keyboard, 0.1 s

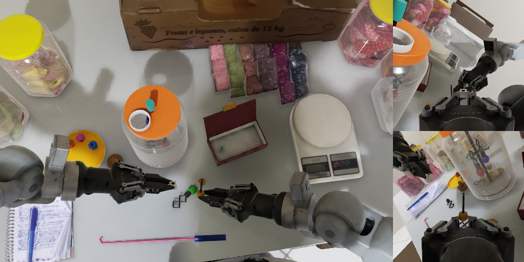R 18 897 154, -87 43 23, 44 52 73, 17. L -57 809 162, 93 38 2, 23 -52 -82, 13. Camera 980, 0 95 33, 100 0 0

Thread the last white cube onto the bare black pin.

R> w1 x15 L> d4 f1 x13
